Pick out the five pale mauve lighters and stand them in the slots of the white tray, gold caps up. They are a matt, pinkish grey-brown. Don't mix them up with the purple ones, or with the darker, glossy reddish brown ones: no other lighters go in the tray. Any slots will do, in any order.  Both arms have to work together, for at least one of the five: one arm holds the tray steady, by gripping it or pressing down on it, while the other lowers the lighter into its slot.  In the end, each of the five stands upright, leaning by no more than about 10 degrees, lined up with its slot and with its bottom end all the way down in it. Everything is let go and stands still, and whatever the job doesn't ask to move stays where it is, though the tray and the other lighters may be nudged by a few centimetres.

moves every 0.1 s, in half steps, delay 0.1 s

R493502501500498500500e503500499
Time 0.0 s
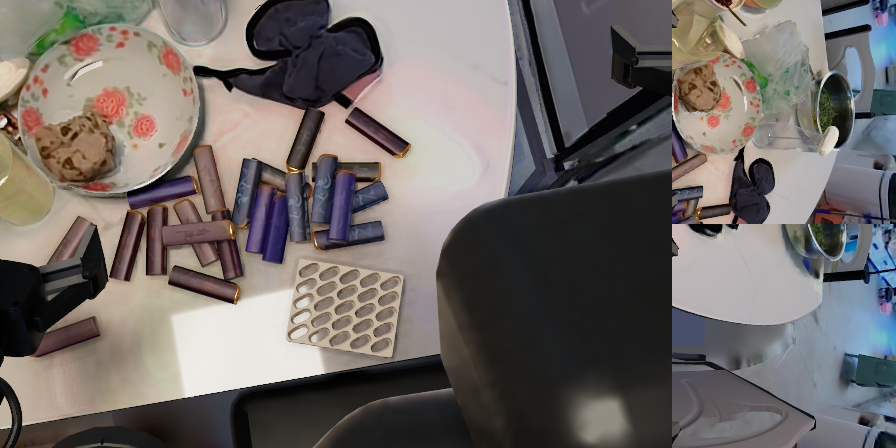C577 R570665338475557578595500531107e604660227 L437666291507557582600501491107e466638170

R471508504502490501500e509498500
R442516504505478503500e520494501
R414530497505466503500e530492499
R389546480504456502500e535488502
R369560457503446499500e541486503
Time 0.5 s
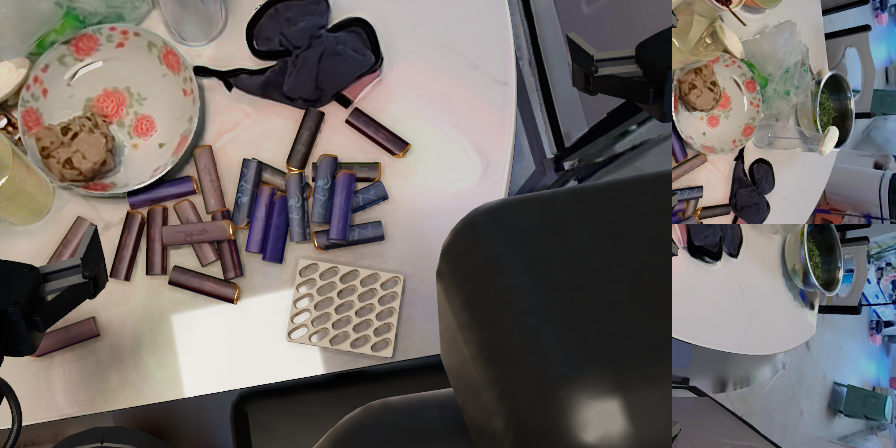C577 R557668338460553575588499547107e608659227 L437666291507557582600501491107e466638170

R359576425502438496500e544484502
R359588389500432496500e547480501
R366598352498428495500e547478499
R385604322495424493500e546476498
R410600299492426494500e543476499
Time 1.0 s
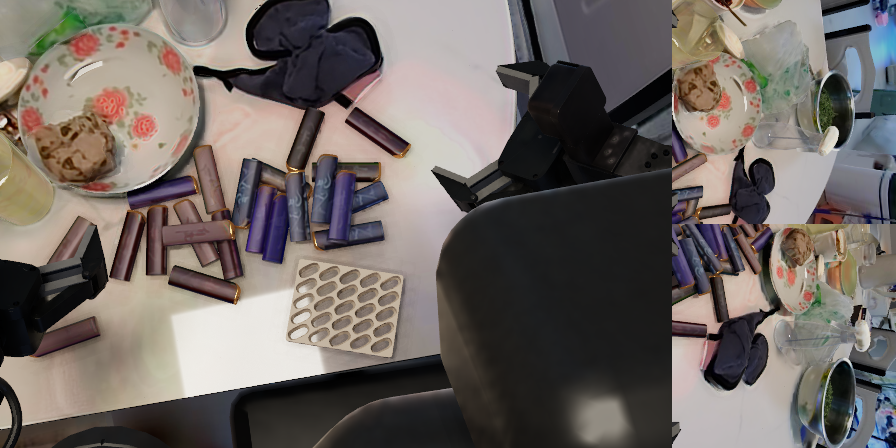C577 R523686314426553542547495588107e619655227 L437666291507557582600501491107e466638170

R440588298492432494500e538476499
R467574311491440496500e532478498
R486554350491454496500e523484498
R498534405495472497500e514490498
R500514460498488499500e507496499
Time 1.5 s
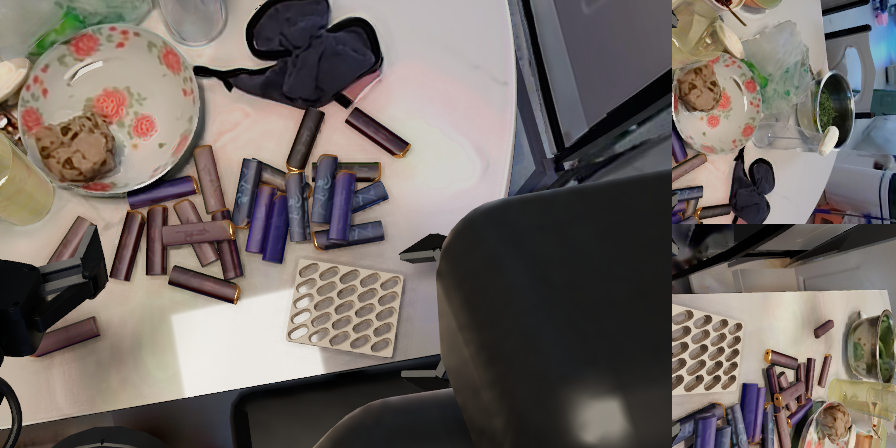C577 R512704272418557499498499600107e626650227 L437666291507557582600501491107e466638170

R503506490
hold
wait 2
L499504502500502500500e494498499
L498518508501508498500e476496499
L498540517501516498500e452490503
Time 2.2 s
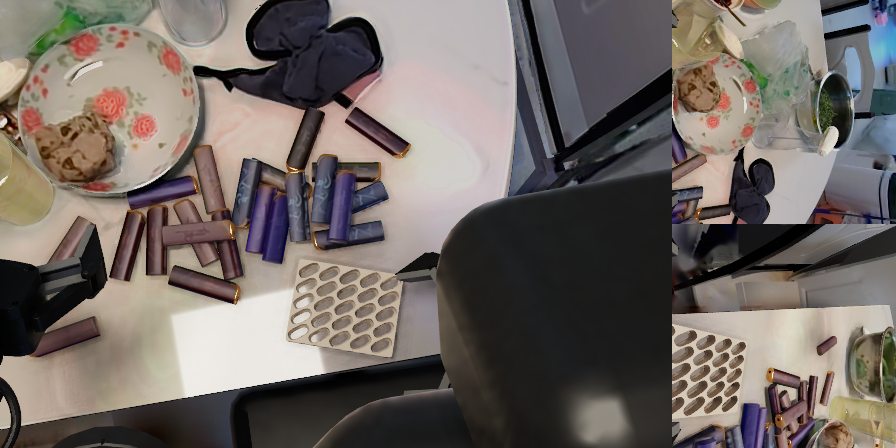C577 R512705268418557496495500600107e627649227 L437667292508557582599501490107e464638171

L497562519499520497500e430484505
L496578516498524495500e415478509
L490590506496526496500e407472516
L484598496494526499500e403468523
L478598487493526501500e405464529
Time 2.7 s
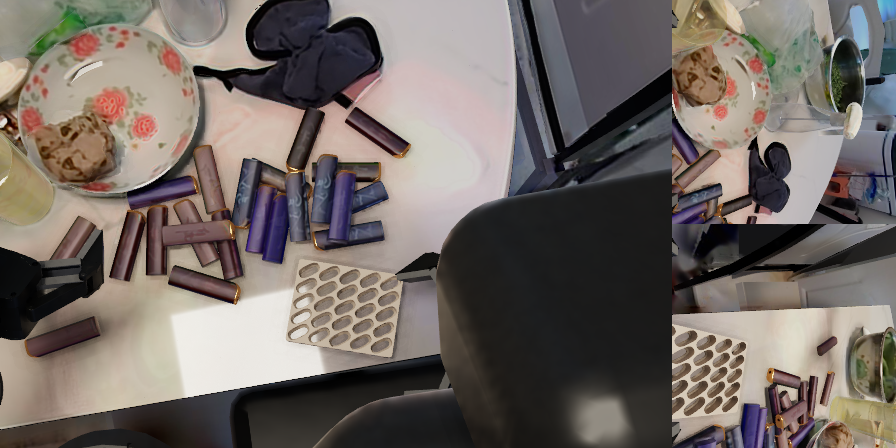C577 R512705268418557496495500600107e627649227 L435683296525556579596499471107e446633173

L470594479492524503500e411464534
L465584471491520504500e421466537
L466568470491518504500e436468535
L470550474494514504500e452476530
L479530483496508503500e470484519
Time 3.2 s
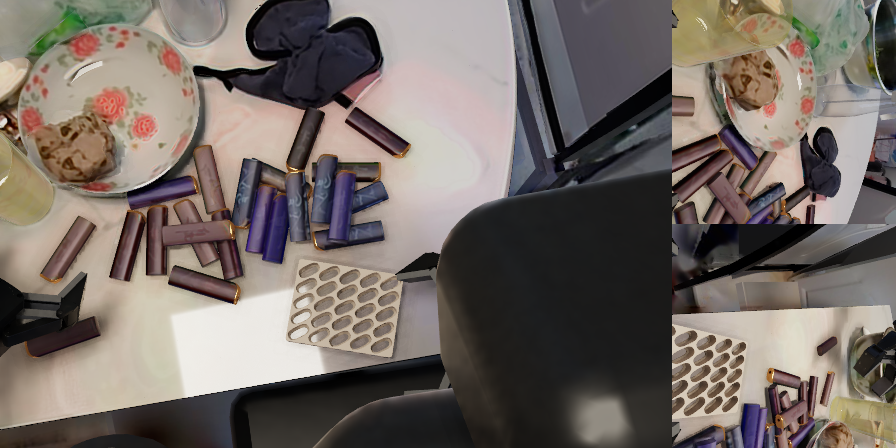C577 R512705268418557496495500600107e627649227 L428702292537560571589500454107e427625181

L492514489e487492507
L499504497
hold
hold
hold
R500502504500500500460 L498506499500500500460
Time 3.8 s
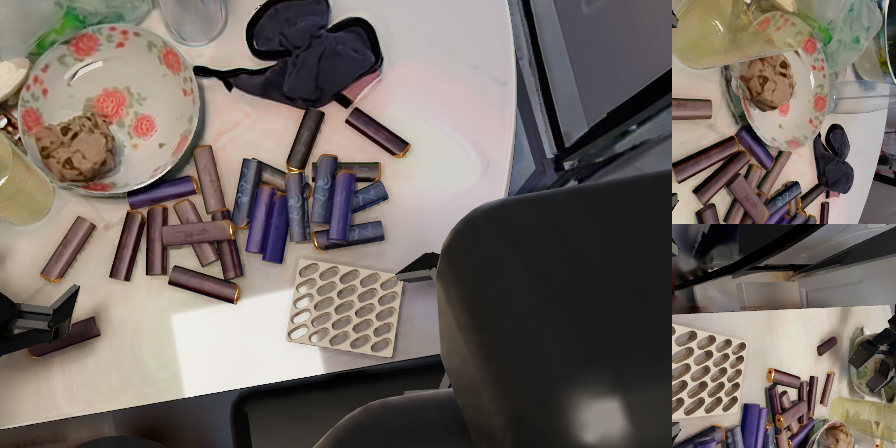C577 R512705268418557496495500600107e627649227 L426704290538562569587500451107e424624183

R499504511500500500460 L496512498500500500460
R500508509500500500460 L498514499500500500460
R499508506500500500460 L499512502500500500460
R498512504499500502460 L499512502500500500466
R496512503499500502460 L500514500500500500477
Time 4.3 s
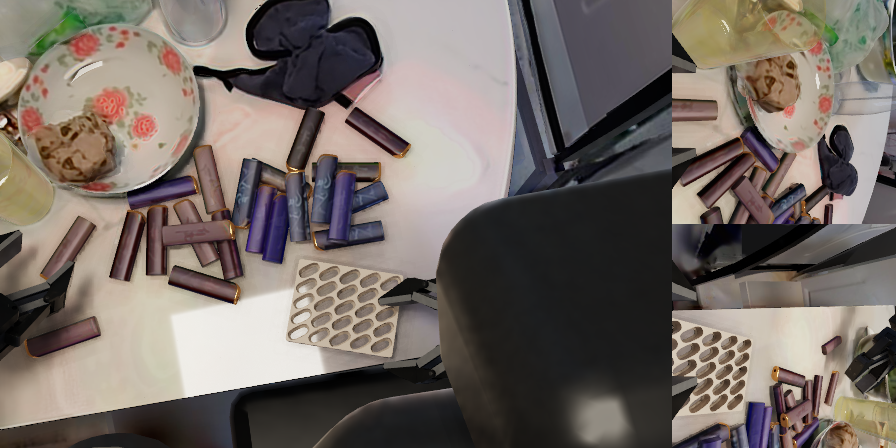C577 R512707269418558495494500600050e627650228 L426707290538562569588500452050e424625184

R499516502500502500460 L500516500500500500490
R496514503500502500472 L500518500
R497516501500500500487 L500522500
R497514501 L500524500
R497512501 L502522501
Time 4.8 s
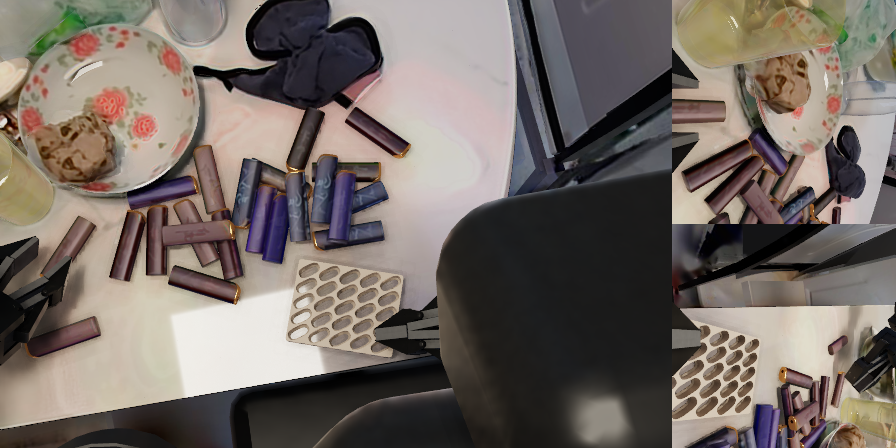C577 R512711270419558495494500600000e626651228 L425711290538562569588500452034e424627185

R497506501 L503516499
R496506503 L503510499
R496508503 L501508498
R497510501 L501506498
R497508501 L501506498
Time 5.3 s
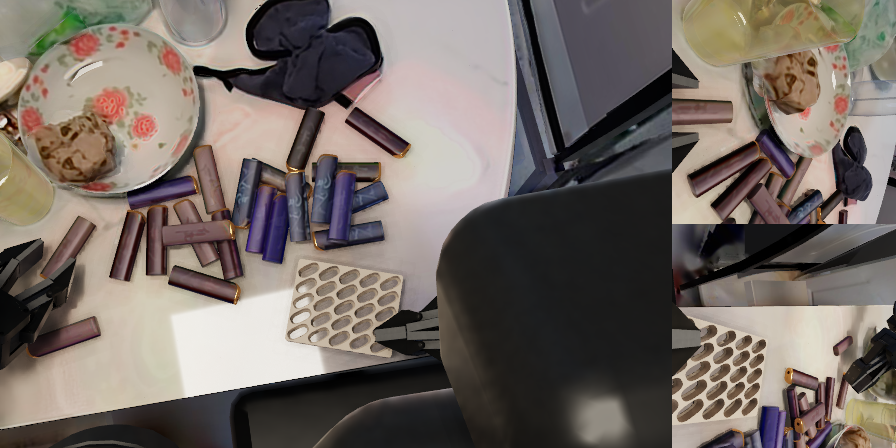C577 R512713270418558495494500600000e625651229 L425715290538562569588500452034e425630187

R500512500 L503506499
R502516501 L503508499
R503514499 L503504499
R505514498
R507514499
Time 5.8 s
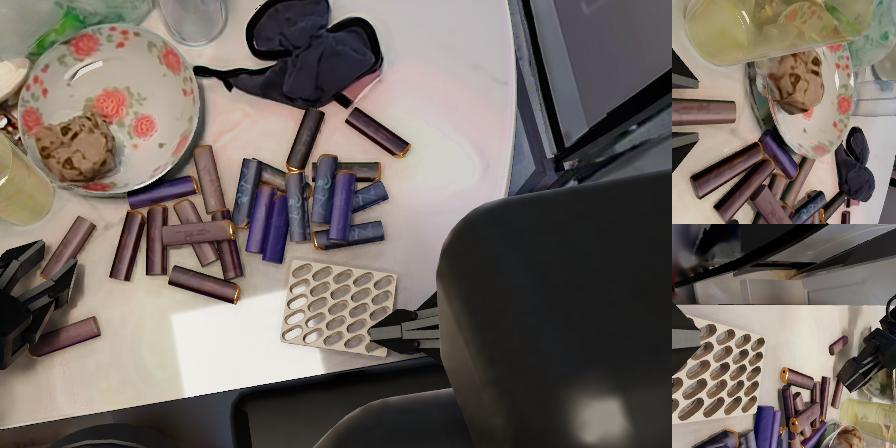C577 R511713270417556495493499600000e624652229 L426716290538562569588500452034e425630187

R507514499
R507514499
R507514499
R507514499
R507514499
R507514499
R507514499
R507514499
R507514499
R507514499
R507514499 L500500500500500500494
R507514499 L500500500500500500494
R507514499 L500500500500500500487
R507514499 L500500500500500500487
R507514499 L500500500500500500487
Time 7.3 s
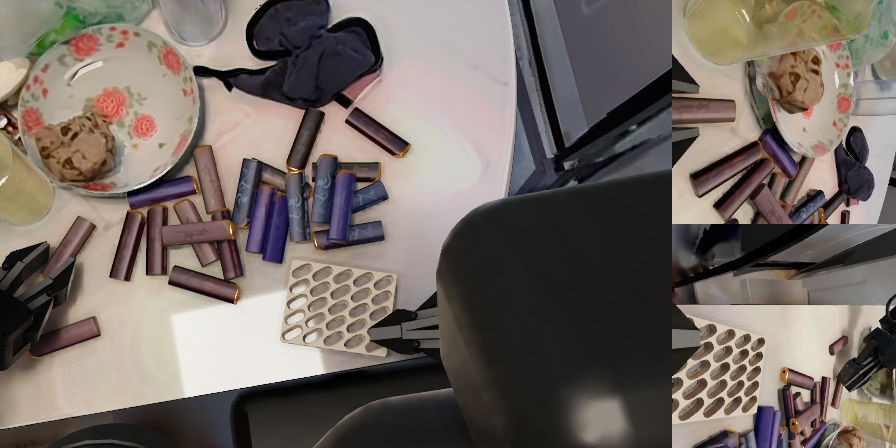C577 R511713270417556495493499600000e624652229 L426716290538562569588500452024e425630187

R507514499 L500500500500500500488
R507514499 L500500500500500500494
R507514499 L500502500500500500494
R507514499 L500484500500500500494
R507514499 L500466500500500500504
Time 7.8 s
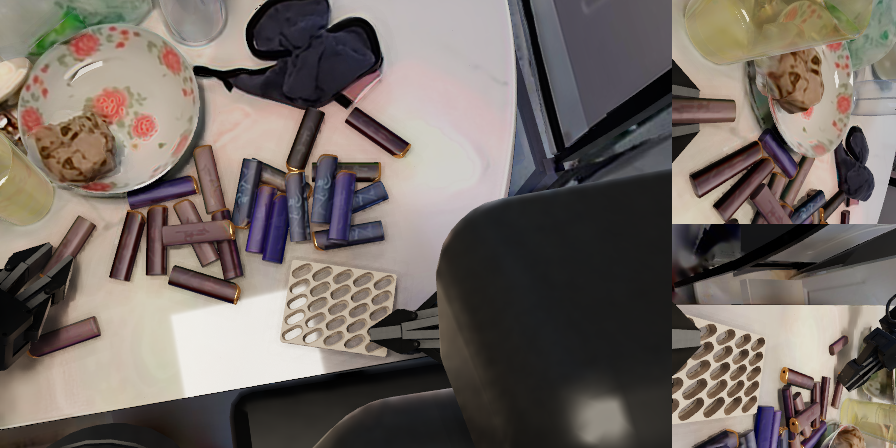C577 R511713270417556495493499600000e624652229 L426715290538562569588500452020e425630186

R507514499 L498456499
R507514499 L497454501
R507514499 L500464500487490507500
R507514499 L501472498478480513500
R507514499 L510472498473480513500
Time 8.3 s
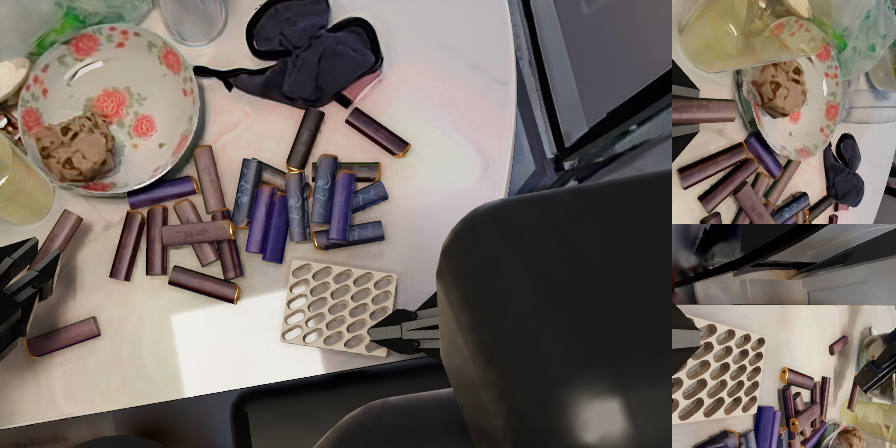C577 R511713270417556495493499600000e624652229 L425707289532567567591500458020e424624183

R507514499 L510472498472480511500
R507514499 L510470503472480511500
R507514499 L510470503472478511500
R507514499 L510468507473478509500
R507514499 L507468508474478507500
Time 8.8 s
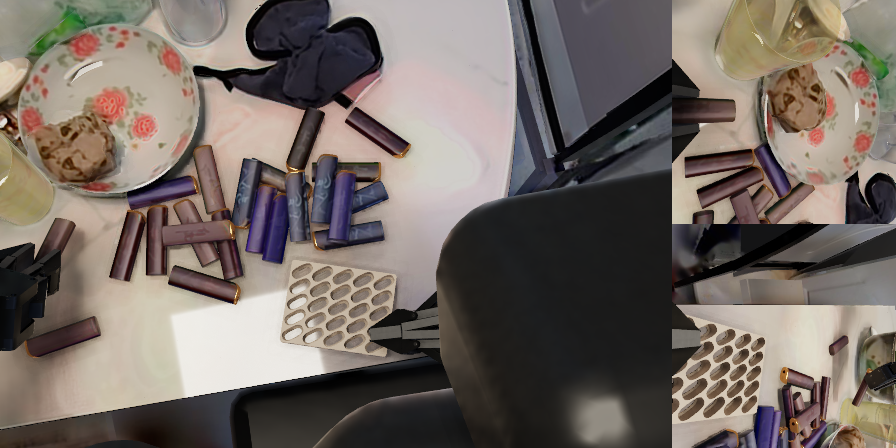C577 R511713270417556495493499600000e624652229 L427702287512586551598499479020e421620184

R507514499 L503476513487490504500
R507514499 L500484518
R507514499 L500498504
R507514499
R507514499
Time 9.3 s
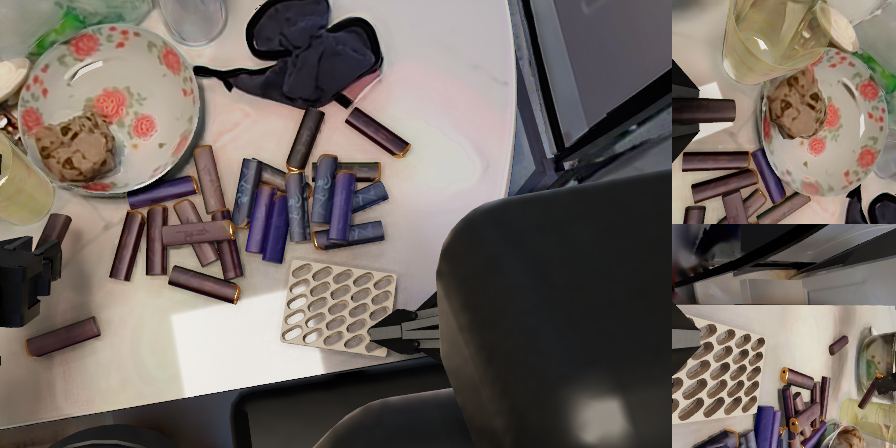C577 R511713270417556495493499600000e624652229 L428698289506590544599500486020e420626189

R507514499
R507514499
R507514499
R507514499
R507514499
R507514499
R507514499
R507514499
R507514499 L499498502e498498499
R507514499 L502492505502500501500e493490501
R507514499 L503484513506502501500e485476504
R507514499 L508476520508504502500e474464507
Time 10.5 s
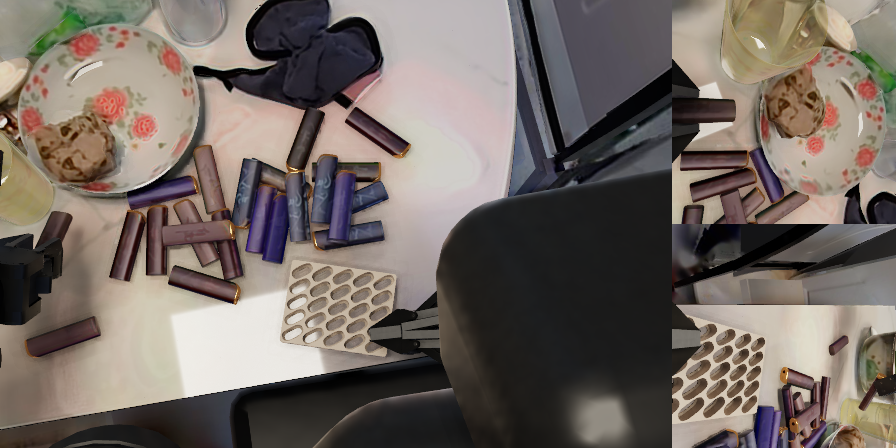C577 R511713270417556495493499600000e624652229 L428697290506589544599500486020e418624190

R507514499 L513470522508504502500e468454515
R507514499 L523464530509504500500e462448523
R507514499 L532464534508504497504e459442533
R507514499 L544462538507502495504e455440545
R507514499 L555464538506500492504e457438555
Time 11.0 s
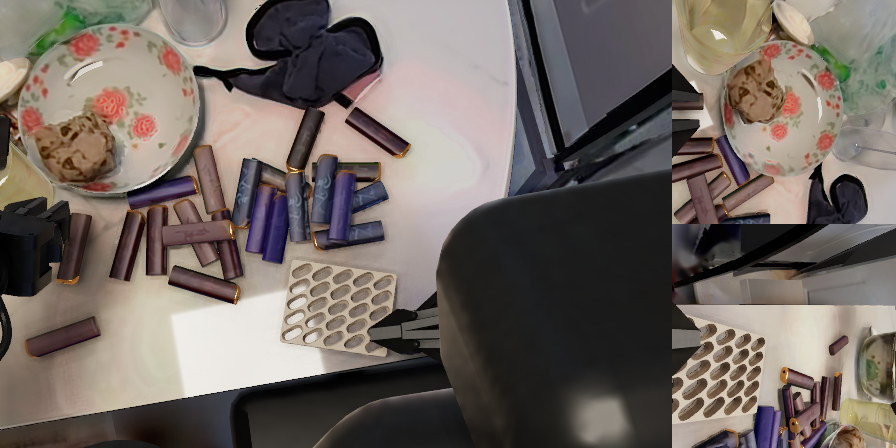C577 R511713270417556495493499600000e624652229 L434689297508585551599500484013e410613195

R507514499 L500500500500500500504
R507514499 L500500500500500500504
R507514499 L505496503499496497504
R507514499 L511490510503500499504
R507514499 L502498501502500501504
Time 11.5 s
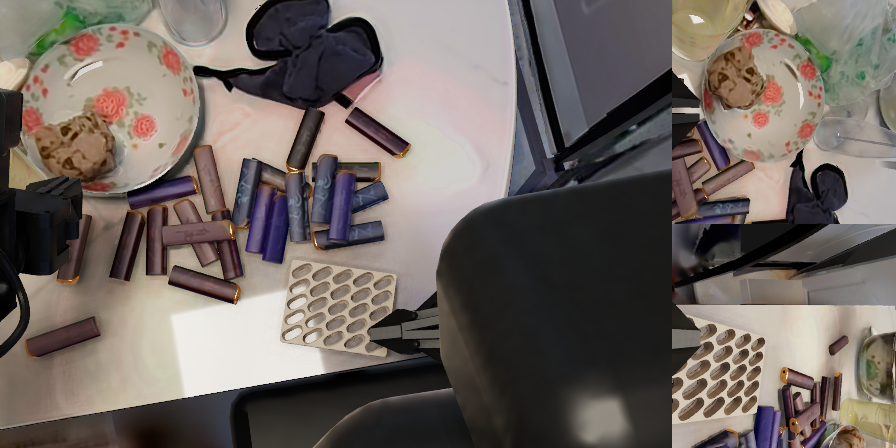C577 R511713270417556495493499600000e624652229 L437686301510584553599498485004e406606201

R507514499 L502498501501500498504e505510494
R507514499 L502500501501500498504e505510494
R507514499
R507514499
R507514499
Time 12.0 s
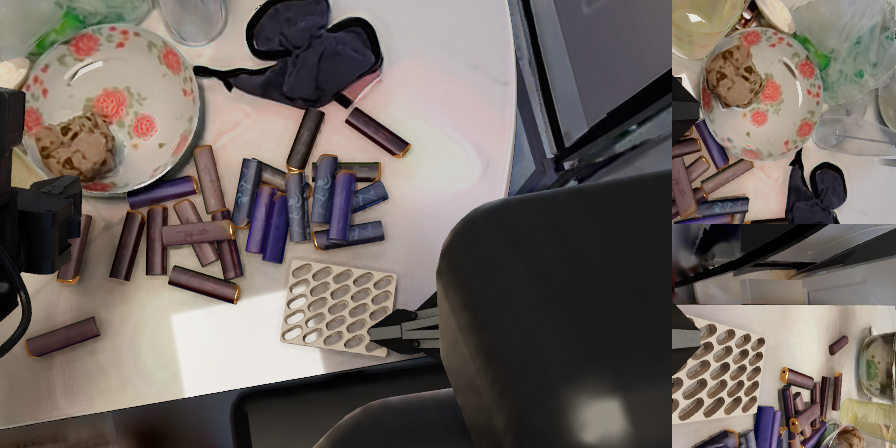C577 R511713270417556495493499600000e624652229 L438686301510584553599498484000e406607200

R507514499
R507514499
R507514499
R507514499
R507514499 L492514489502500496534
R507514499 L486530479505502494534
R507514499 L478546464513500487526
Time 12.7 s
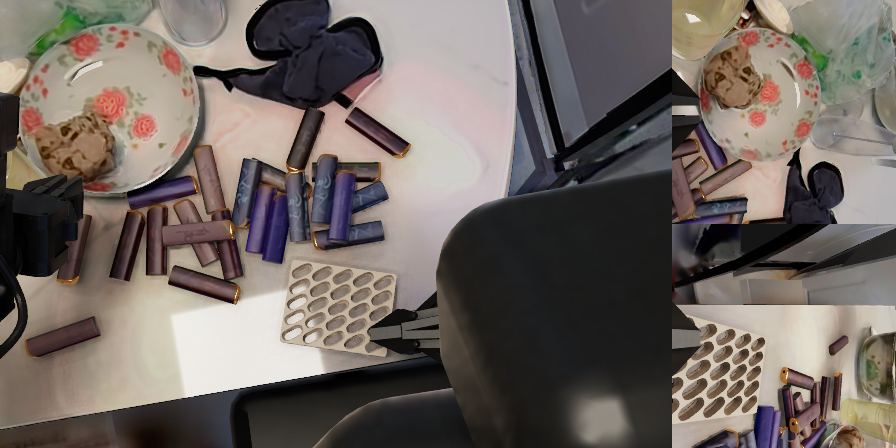C577 R511713270417556495493499600000e624652229 L437687301512583555599497483016e407608198

R507514499 L478550460521500479508
R507514499 L484538465510498485500
R507514499 L486534470507494499500
R507514499 L486528484513496504500
R507514499 L487538473510494503500
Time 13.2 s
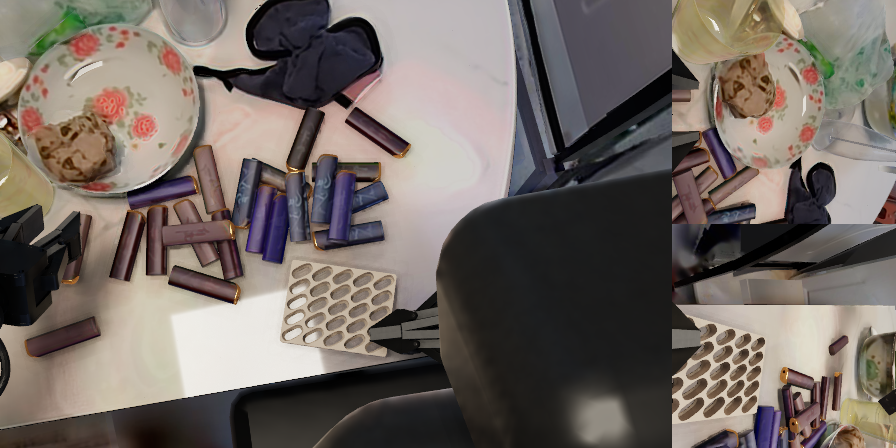C577 R511713270417556495493499600000e624652229 L432695295518573566598492483033e415610186

R507514499 L488530479507496504500
R507514499 L494520486505498503500
R507514499 L495516493501498503500
R507514499 L496516496500498504500
R507514499 L496514496499498506500
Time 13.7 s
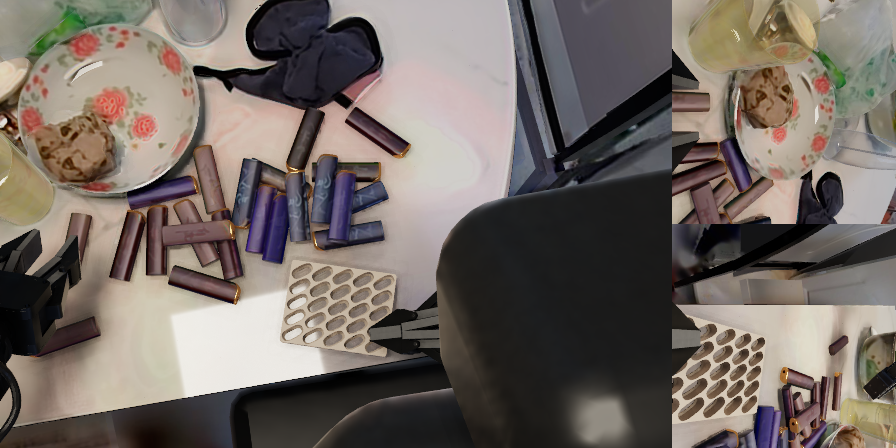C577 R511713270417556495493499600000e624652229 L430701291514570570599496485033e418612182

R507514499 L497512496
R507514499 L497510496498498504500
R507514499 L495510497
R507514499 L496508498500500504500
R507514499 L496508498
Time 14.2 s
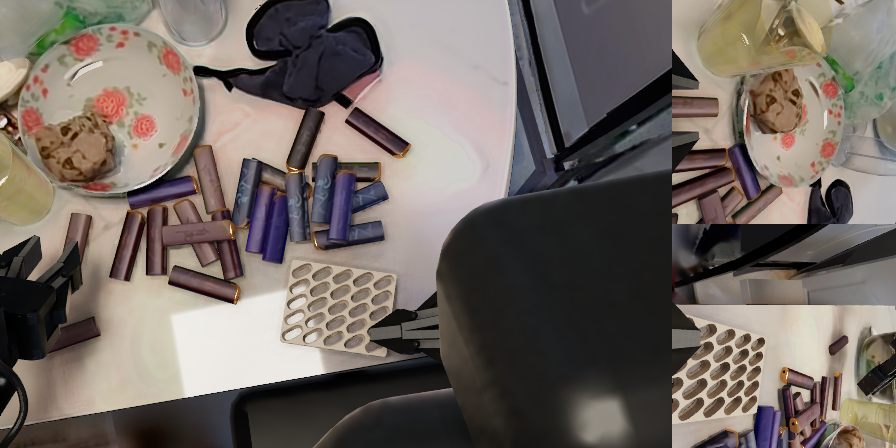C577 R511713270417556495493499600000e624652229 L429704290510571570599499486033e419613183

R507514499 L498506499
R507514499
R507514499
R507514499
R507514499
R507514499
R507514499
R507514499
R507514499
R507514499
R507514499
R507514499
R507514499
R507514499 L499514502e500508504
R507514499 L498546504e501530516
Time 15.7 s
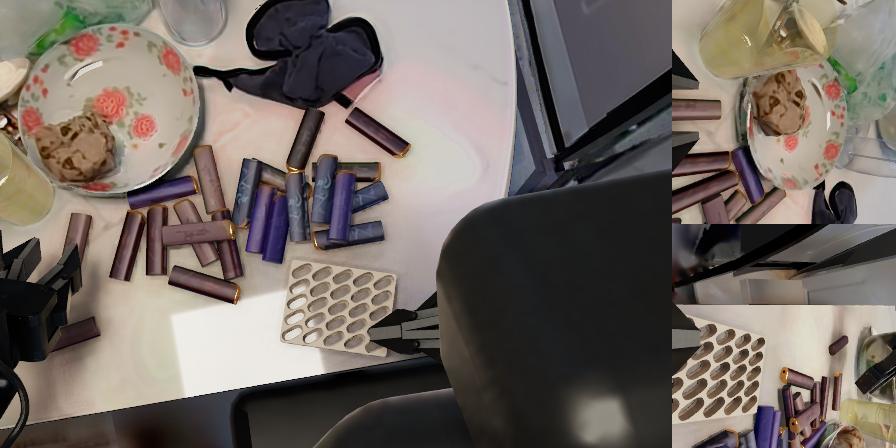C577 R511713270417556495493499600000e624652229 L429705290510570570599500486033e419614183

R507514499 L499570502e502544523
R507514499 L504562502e501538521
R507514499 L505530503e501518512
R507514499 L504506502
R507514499
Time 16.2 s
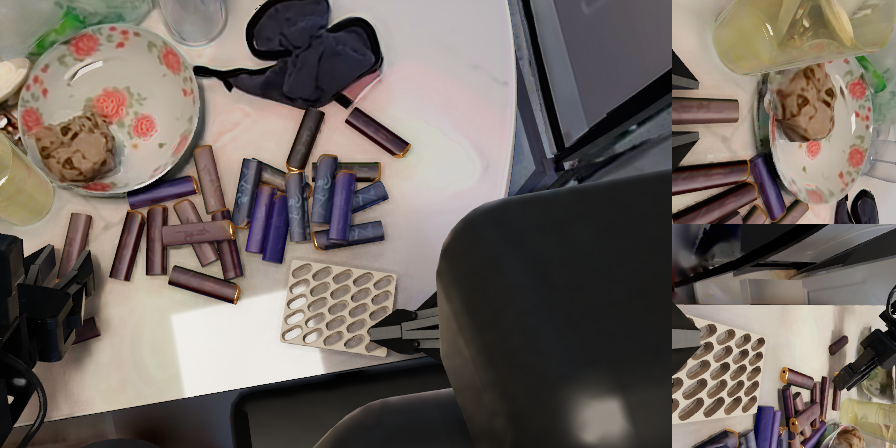C577 R511713270417556495493499600000e624652229 L428716290509571570599500487033e419621187

R507514499
R507514499
R507514499
R507514499
R507514499
R507514499
R507514499
R507514499
R507514499
R507514499
R507514499
R507514499 L500500500500500500494
R507514499 L500500500500500500494
R507514499 L500500500500500500487
R507514499 L500500500500500500487
R507514499 L500500500500500500487
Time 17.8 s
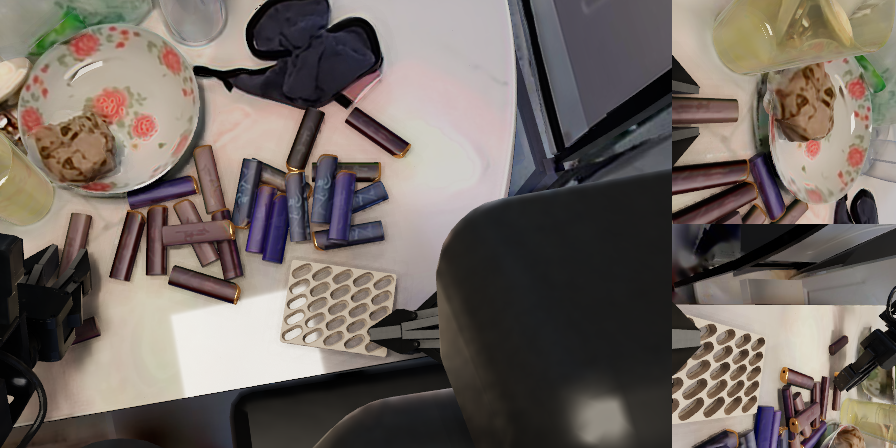C577 R511713270417556495493499600000e624652229 L429716290510571570599500486023e419621187

R507514499 L500500500500500500488
R507514499 L500500500500500500494
R507514499 L500500500500500500494
R507514499 L500482500500500500494
R507514499 L500466500500500500504
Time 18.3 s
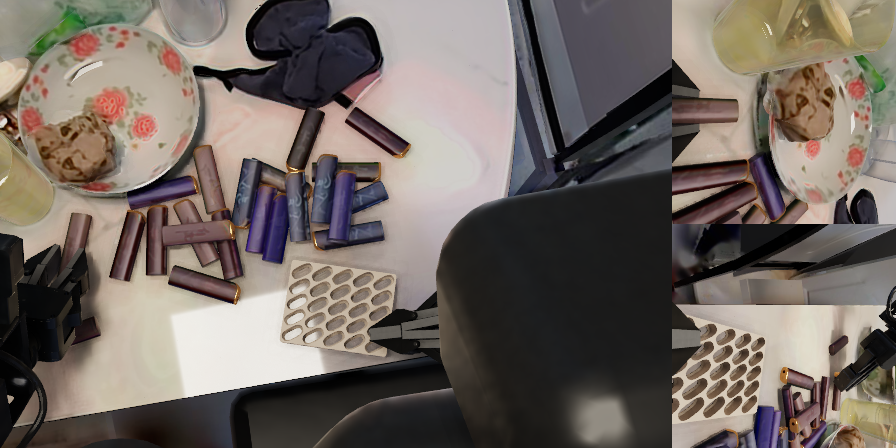C577 R511713270417556495493499600000e624652229 L429715290510570570599500486020e419620187

R507514499 L498458499
R507514499 L498458499
R507514499 L499466497486492502500
R507514499 L502474496470484503500
R507514499 L508470502467484504500
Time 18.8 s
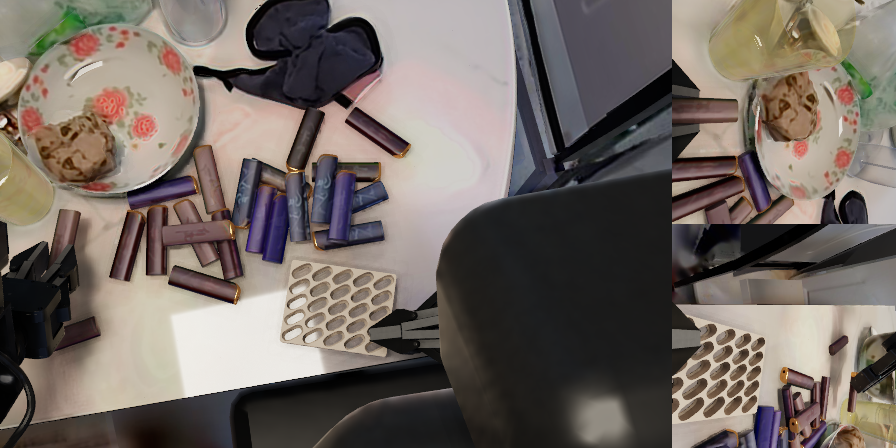C577 R511713270417556495493499600000e624652229 L428707289506576565600499491020e417615186

R507514499 L508468506467486504500
R507514499 L506470505468484502500
R507514499 L504468509470484501500
R507514499 L504470509469484500500
R507514499 L500472509467484499500
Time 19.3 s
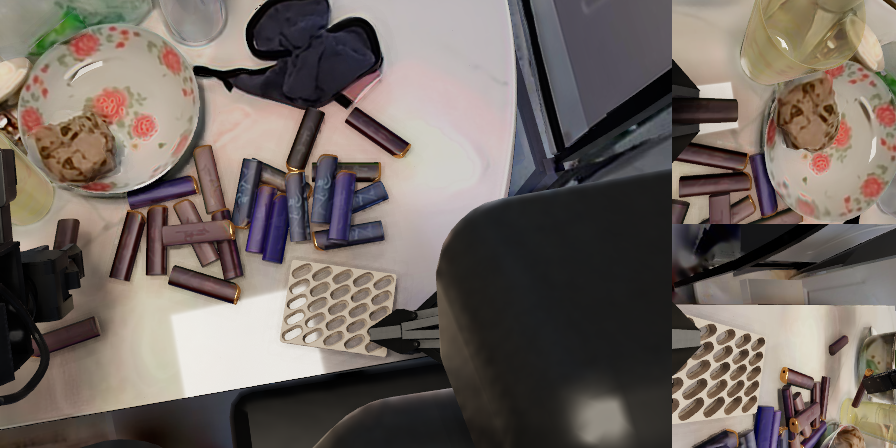C577 R511713270417556495493499600000e624652229 L431701288498593537600499508020e409613198

R507514499 L500474504468484497500
R507514499 L499476502466484496500
R507514499 L500478500466484496500
R507514499 L498478499466484496500
R507514499 L496488498479490498500
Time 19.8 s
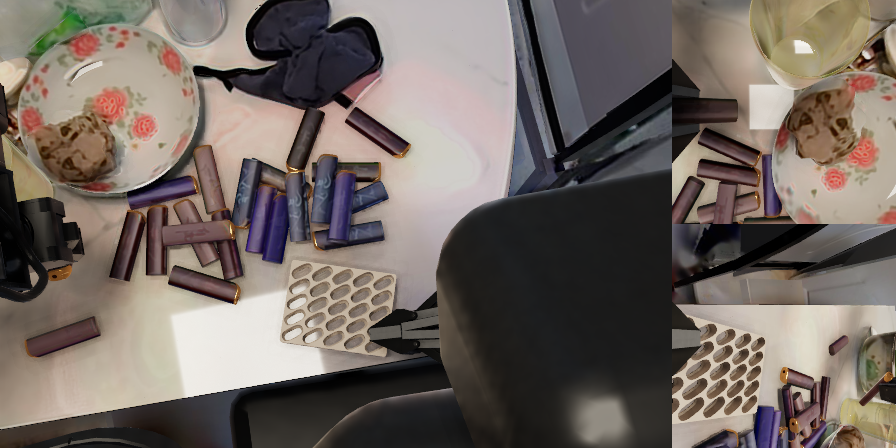C577 R511713270417556495493499600000e624652229 L433695288500600507597499523020e400604219

R507514499 L490498502495498502500
R507514499 L495502497
R507514499
R507514499
R507514499
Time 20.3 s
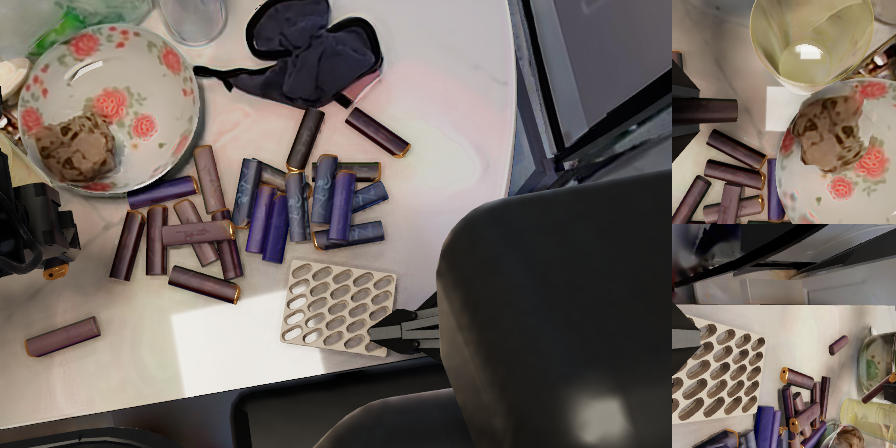C577 R511713270417556495493499600000e624652229 L432694288500600502597500525020e399598225

R507514499
R507514499
R507514499
R507514499
R507514499
R507514499
R507514499
R507514499 L504498502e499494506
R507514499 L514496507498496499500e498486517
R507514499 L533494510496494498500e497476537
R507514499 L552492512495494497500e498470553
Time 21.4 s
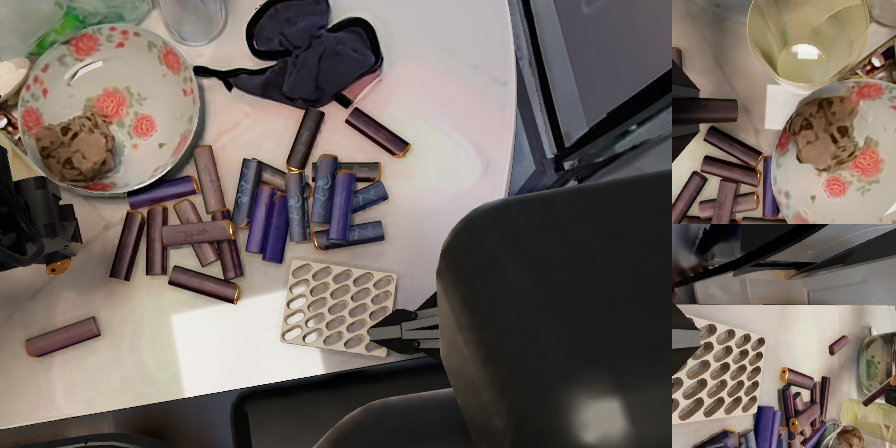C577 R511713270417556495493499600000e624652229 L434693289500600501596499529020e399597228

R507514499 L572496512493492496500e502470568
R507514499 L596502505489492495500e507478584
R507514499 L621512491484492492500e514492597
R507514499 L640518474479492489500e524510604
R507514499 L653522453475492487500e531528603
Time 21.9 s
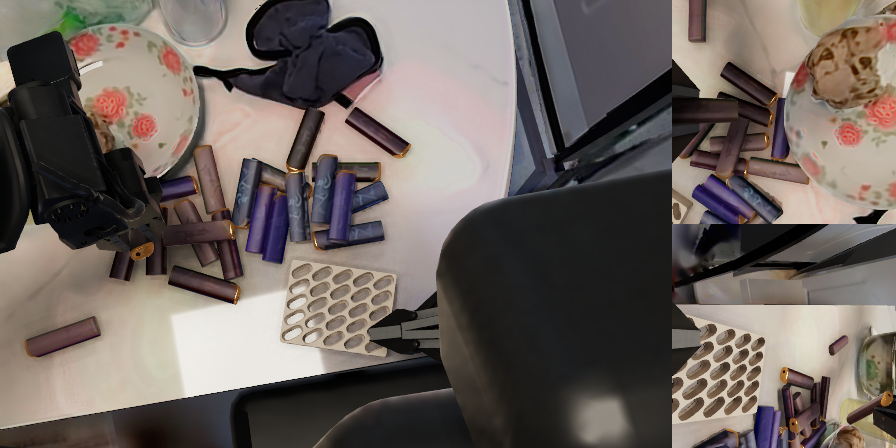C577 R511713270417556495493499600000e624652229 L456693291505600493592498539020e401593246

R507514499 L657520436471494486500e539544597
R507514499 L652514419469494487500e544554587
R507514499 L637508414470496487500e545560572
R507514499 L615502417474498489500e542558555
R507514499 L589498430477498493500e535550538
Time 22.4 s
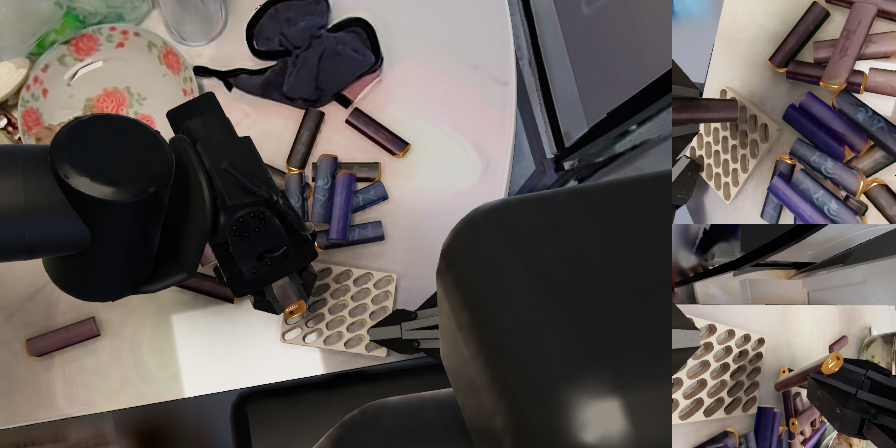C577 R511713270417556495493499600000e624652229 L491696276517594471588499547020e410603267

R507514499 L555496453485500495500e522532522
R507514499 L524498479495500497500e509514509
R507514499 L508498493
R507514499 L507498495
R507514499 L506500496
